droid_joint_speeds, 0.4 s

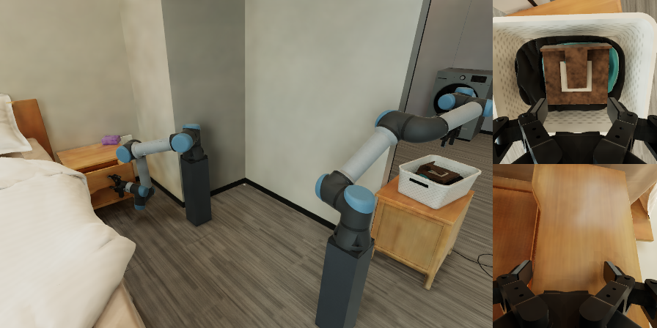R joints -233 15 79 -281 -96 -96, 464 -1026 332, 52 -85 13, 2 16 99, 85. L joints -14 -37 27 -80 -90 -91, -835 666 768, 0 -1 -100, -98 22 -1, 72. Camera 977 1015 1338, -61 -67 -42, -74 67 0

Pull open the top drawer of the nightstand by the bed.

[0.09, 0.00, 0.06, -0.06, -0.09, -0.01, 0.00, 0.00, 0.00, 0.00, 0.00, 0.00, 0.00, 0.15]
